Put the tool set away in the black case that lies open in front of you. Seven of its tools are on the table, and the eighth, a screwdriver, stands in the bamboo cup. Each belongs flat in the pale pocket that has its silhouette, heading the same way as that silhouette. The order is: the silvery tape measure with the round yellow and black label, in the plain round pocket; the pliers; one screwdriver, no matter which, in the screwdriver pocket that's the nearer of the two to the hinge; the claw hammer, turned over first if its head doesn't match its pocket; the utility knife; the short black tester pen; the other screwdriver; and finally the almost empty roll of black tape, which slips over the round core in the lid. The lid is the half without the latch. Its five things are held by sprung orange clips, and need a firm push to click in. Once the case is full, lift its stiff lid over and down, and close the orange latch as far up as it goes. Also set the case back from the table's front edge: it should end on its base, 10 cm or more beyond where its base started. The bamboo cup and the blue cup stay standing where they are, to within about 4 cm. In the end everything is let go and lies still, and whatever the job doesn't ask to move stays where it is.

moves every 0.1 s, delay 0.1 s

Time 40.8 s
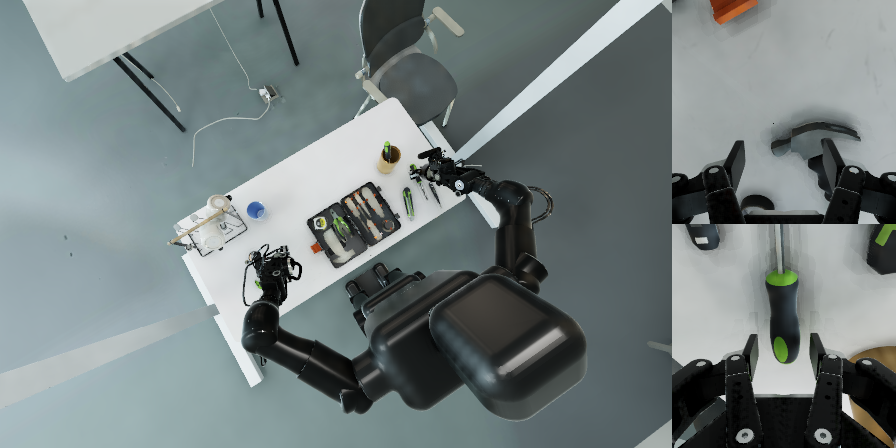C581 R586788357486591539405500467047e624688297 L443776252492600505485494599065e449660213

R501503500 L478502482498488500500
R501503500 L479502481498488500500
R501504500 L476503478497486500500e499500497
R501504500 L479502482498488501500e500499500
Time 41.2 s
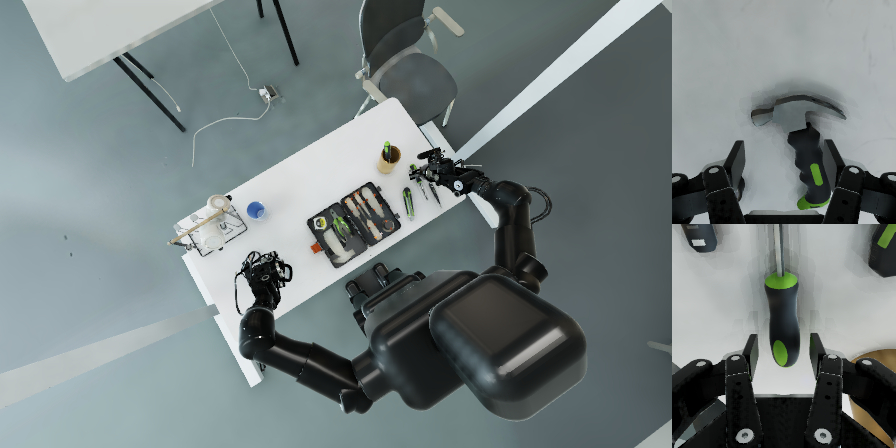C581 R586790356486591539405500467047e624689297 L433777244492600499465498594065e447660210

R501502500 L483500488499491502500
L484500489499491501500
L483502485498491500500
L487502488498493500500
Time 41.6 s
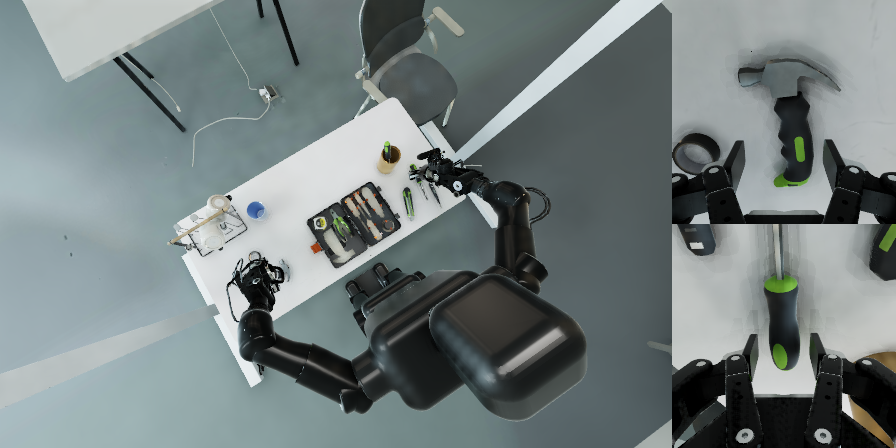C581 R586790356486591539405500467047e623689297 L427777239491600496454499589065e447660209

L493501492499496500500e502499504
R501500500500500500463 L494501494499496500500e503498506
R501500500500500500463 L494500497500497501500
R501500500500500500475 L494500497500497501500
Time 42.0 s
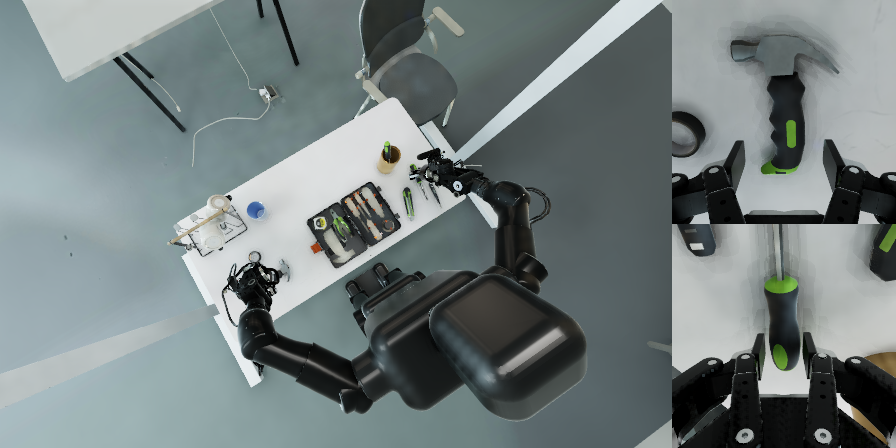C581 R586790356486591539405500467026e623689297 L424777237491599495448500586065e447661210

R501500501500500500484 L494501494499497500500
R501500501500500500484 L494501493499496500500
R501500501500500500484 L494501493499496501500
L495500495e503498506
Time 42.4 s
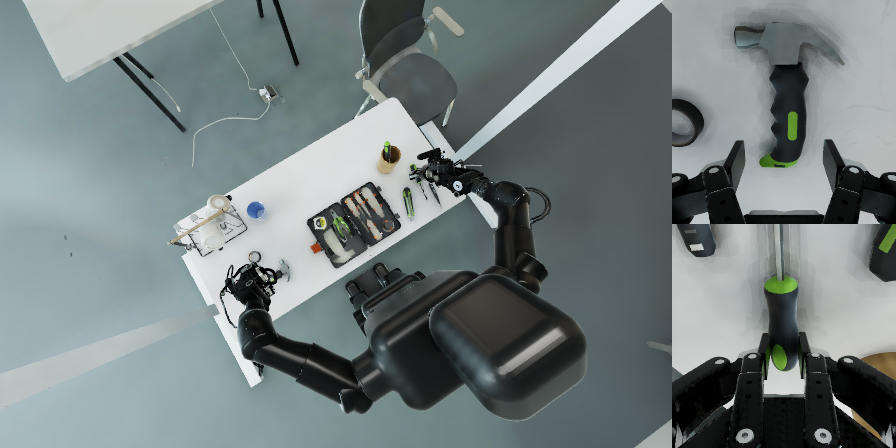C581 R586790356486591539406499467026e623689297 L421778235490599493444500583065e447661210

L498500497e503498506
L499499503
L500500502
hold
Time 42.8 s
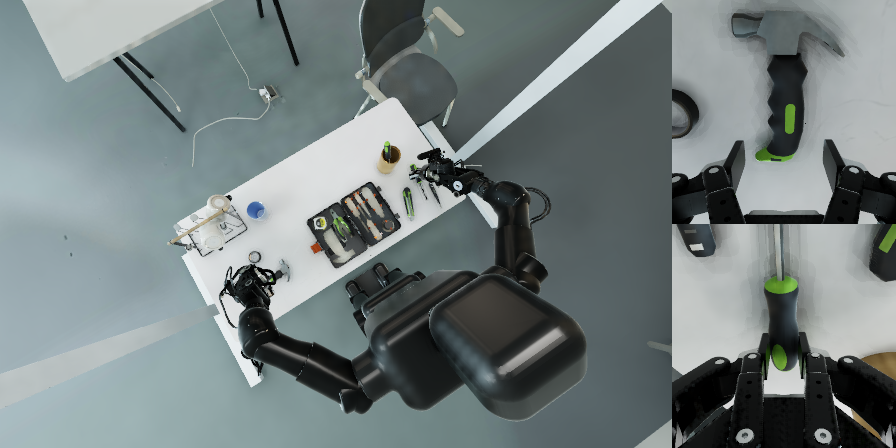C581 R586790356486591539406499467026e623689297 L421778234490599493443500582065e448661211

hold
hold
L513499508502503499460
L524498516504505498460
L530497520505506498460
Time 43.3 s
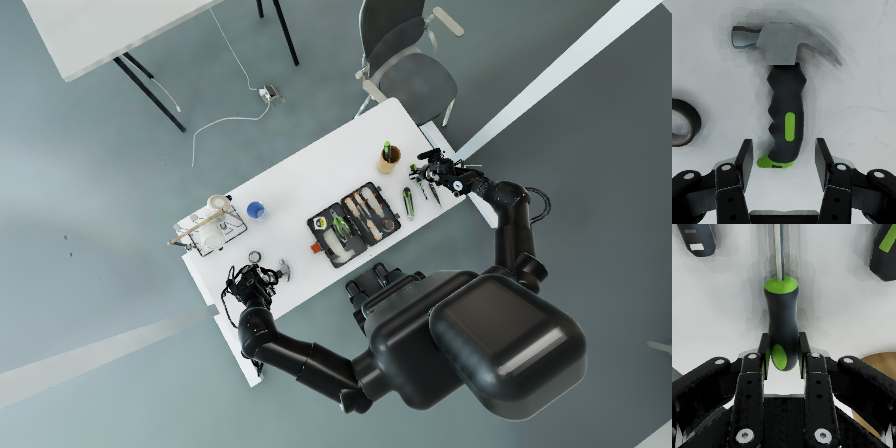C581 R586790356486591539406499467026e623689297 L426778237491600496446499584033e448659211

L529496520505506499466
L530496520504507498478
L530496520504507498495
L530497521505506499500
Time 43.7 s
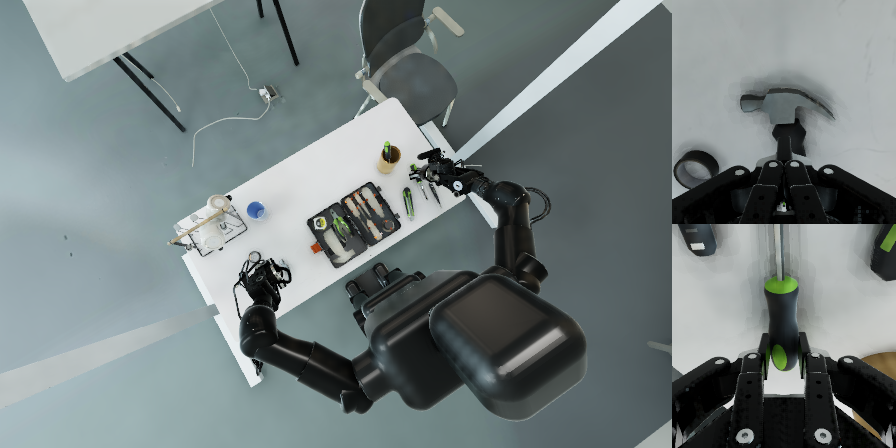C581 R586790356486591539406499467026e623689297 L438776245494600503454494589000e449657213

L531497520505506499500
L519498511502504499500
L518498512502504499500
L524498517504505500500
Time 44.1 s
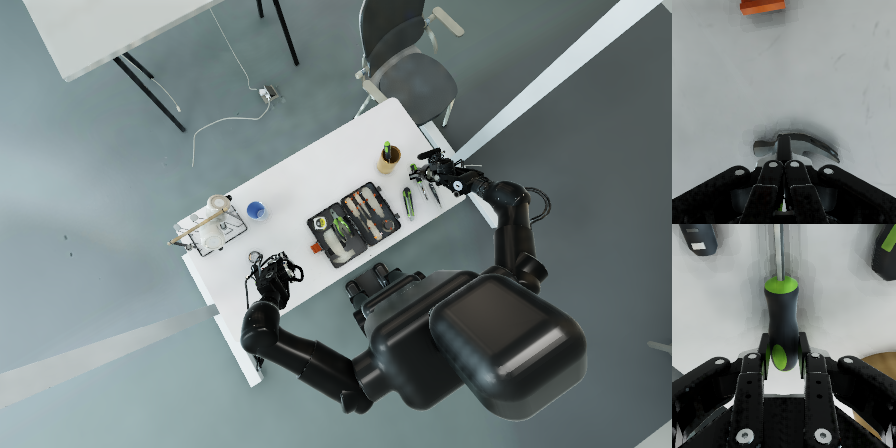C581 R586790357486591539405499467026e623689297 L447776251495599509460490591000e451656215

L532497520505507499500
L520498510503504499500
L518499512503504500500
L524499516504505500500
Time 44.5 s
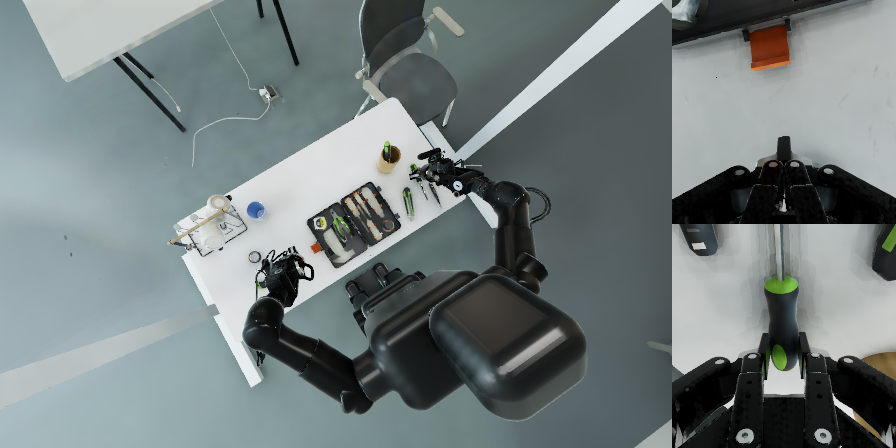C581 R586790357486591539405500467026e623689297 L457775257496599515467485593000e452656218

L532498520505507499500
L518499511502504500500
L519500511502504500500
L525501516504505500500
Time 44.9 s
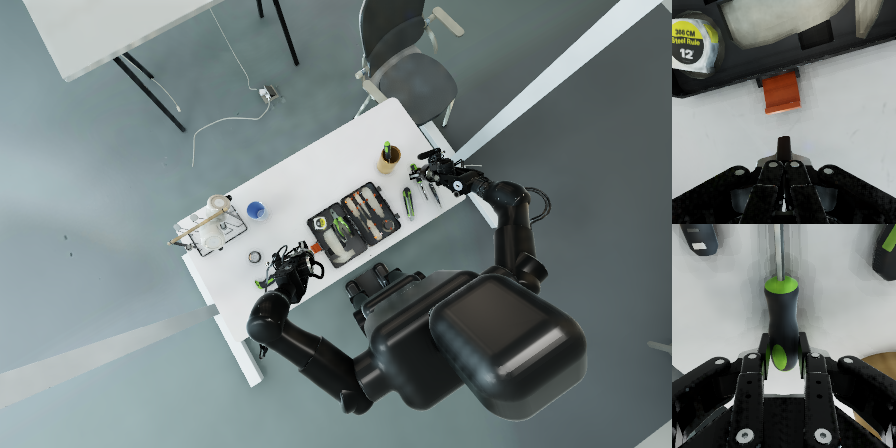C581 R586790357486591539405500467026e623689297 L466774264498598520474480594000e455657221

L533502519505506499500
L519502509502503500500
L519502509502503500500
L525503515503505500500
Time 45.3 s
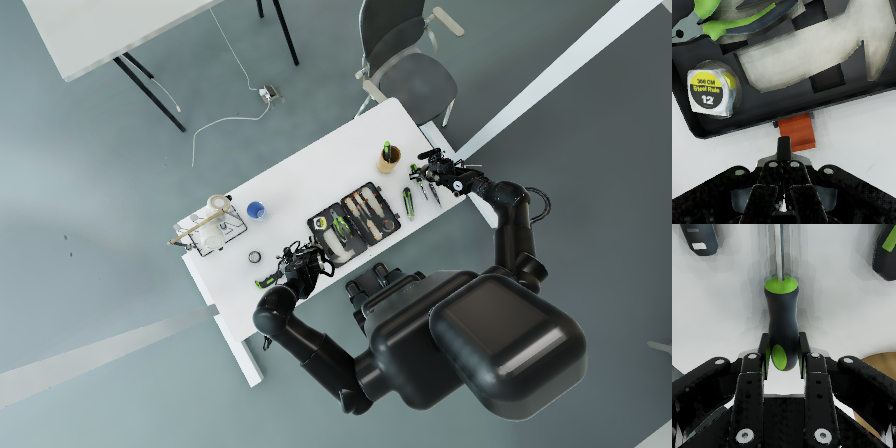C581 R586790357486591539405500467026e623689297 L476775270499597526479474594000e458659225

L533503519504506500500
L519503511502503500500
L519503510502503500500
L524503515504504501500
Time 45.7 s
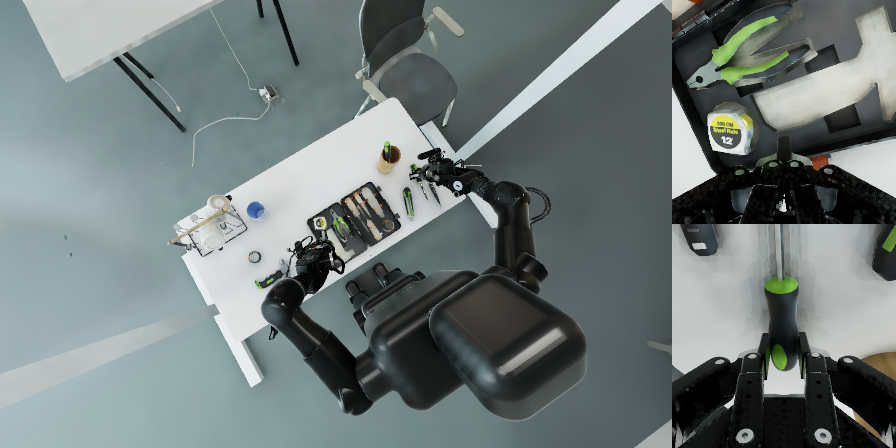C581 R586790357486591539405500467026e623689297 L485775276501595531485470594000e462662230

L533503519505506500500
L520503510502504500500
L519503510502504500500
L523504515503504501500
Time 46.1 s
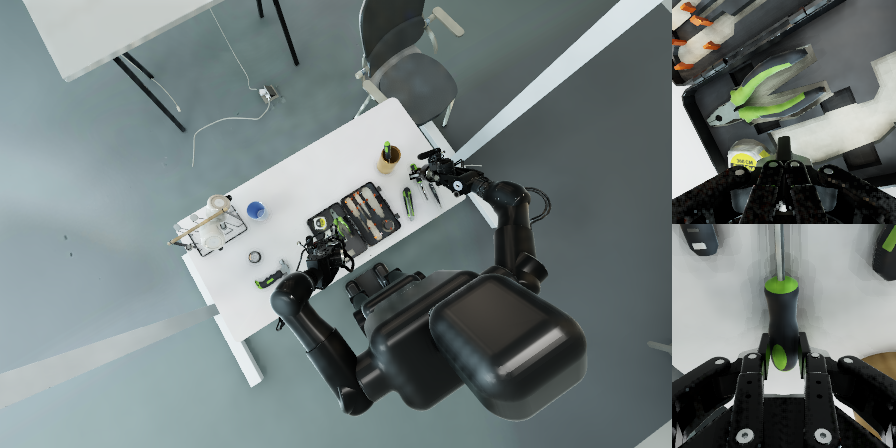C581 R586790357486591539405500467026e623689297 L495776282503593535491465593000e467665233

L528504517504505501500
L518503509502503500500
L513506506501502500500
L512508508
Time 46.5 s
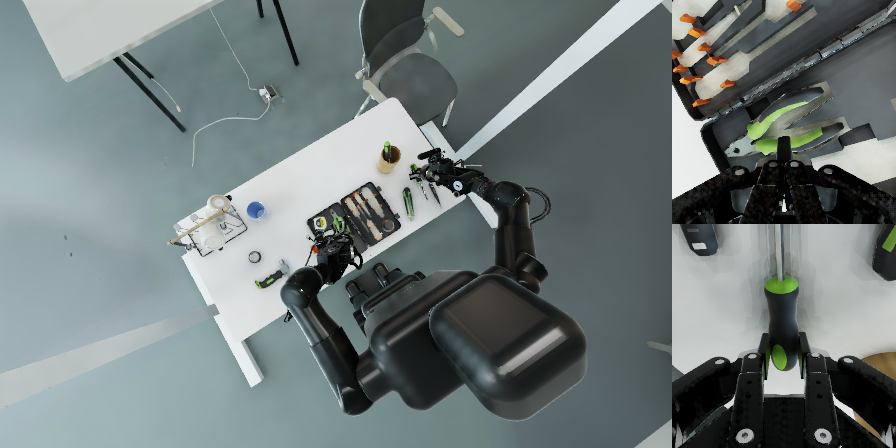C581 R586790357486591539405500467026e623689297 L503778287504592539496461592000e472668236

L514508507501501500500
L511507505501501500500
L507506503
L505506503
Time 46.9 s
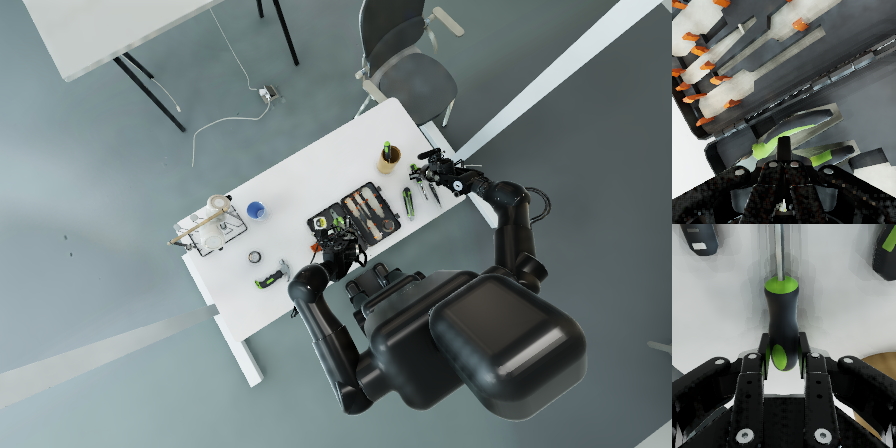C581 R586790357486591539405500467026e623689297 L508780290505591540497460592000e475672238

L504506502e500511498
L504507501e499512497
L502508500
L502507500
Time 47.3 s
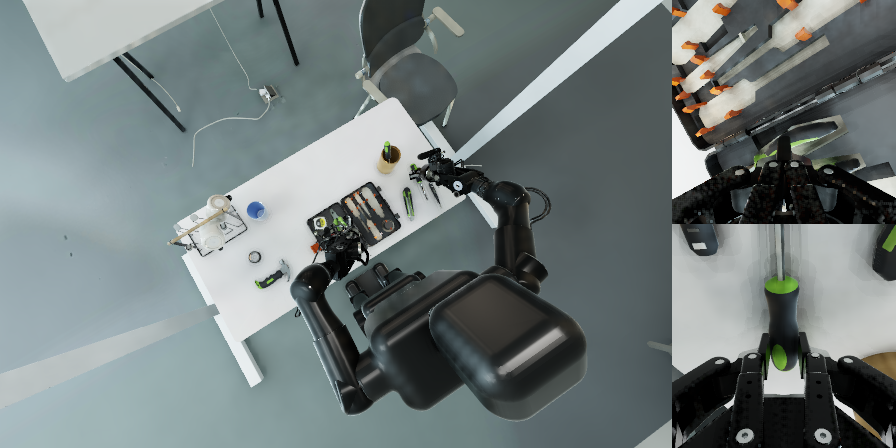C581 R586790357486591539405500467026e623689297 L509782291505591540497460591000e476675238

L503504500
L501503499
hold
hold
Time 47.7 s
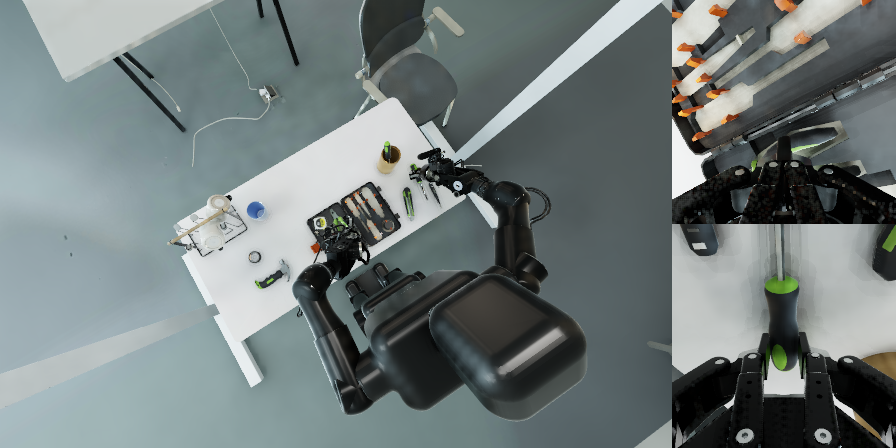C581 R586790357486591539405500467026e623689297 L510783291505591540497460591000e477676238

hold
L499503499
L499505498
L498505498
L498504498
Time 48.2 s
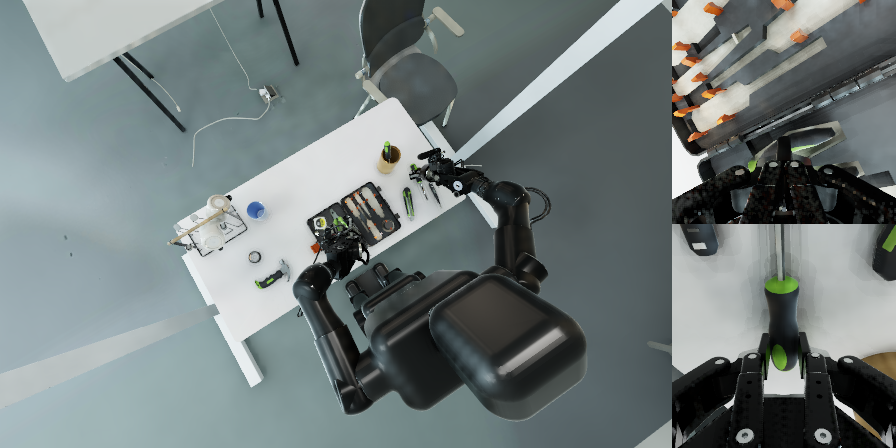C581 R586790357486591539405500467026e623689297 L510785291505591540497460592000e477677237

L497503498
L496503498
L496503499e494507495
L496503499e494508495
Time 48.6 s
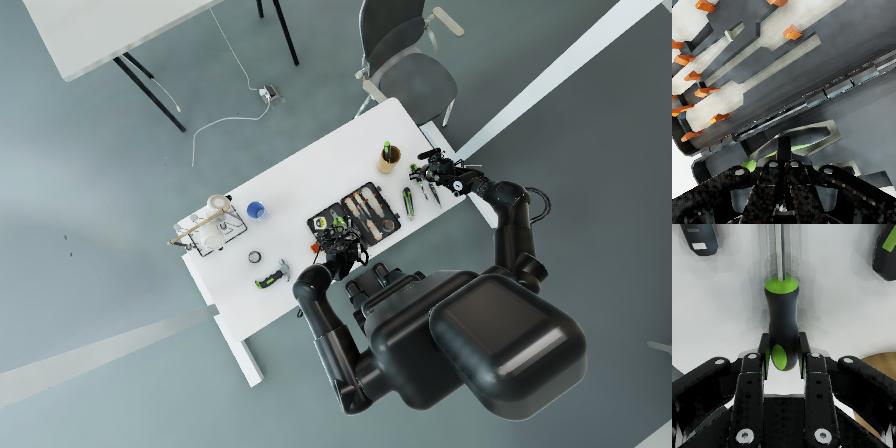C581 R586790357486591539405500467026e623689297 L509786291505591541499460591000e476678237

L496504498
L497504498
L498503499
L500500500
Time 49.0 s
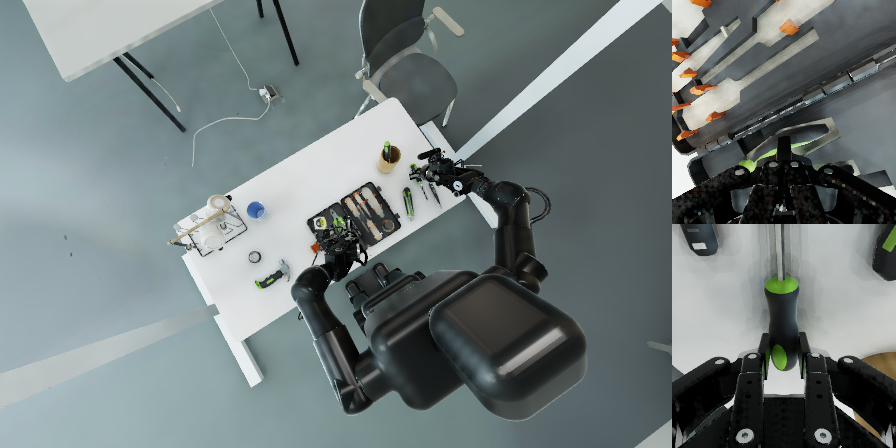C581 R586790357486591539405500467026e623689297 L508787290505591540498460592000e475680236

hold
L500499499
hold
hold
hold
